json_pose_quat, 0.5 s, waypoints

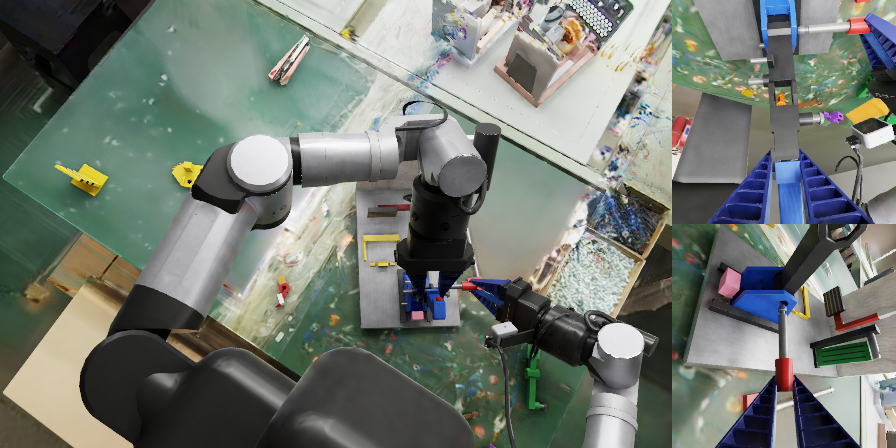R 414 -110 77, 2 86 -51, 58 40 71, 17. L 320 -37 223, -45 -31 -84, 54 -84 2, 26. Camera 118 25 1130, 24 15 -96, 53 -85 0
{"right": {"position": [0.414, -0.110, 0.077], "rotation": [0.144, -0.271, -0.824, -0.476], "gripper": 0.017}, "left": {"position": [0.320, -0.037, 0.223], "rotation": [0.090, 0.920, 0.268, -0.271], "gripper": 0.026}}

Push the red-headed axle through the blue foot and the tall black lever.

{"right": {"gripper": 0.000}, "left": {"position": [0.322, -0.036, 0.222], "rotation": [0.089, 0.921, 0.269, -0.269], "gripper": 0.000}}
